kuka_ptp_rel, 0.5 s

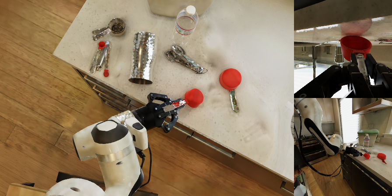R joints -49 8 35 -142 -130 131 152, 550 -247 51, 59 -73 -35, 77 63 0, 17. Camera 384 -175 884, 19 4 -98, 23 -97 1

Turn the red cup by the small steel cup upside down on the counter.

PTP_REL {A1 0.28, A2 0.85, A3 0.09, A4 -0.36, A5 -0.27, A6 -1.16, A7 0.50}
GRIP(0.0)
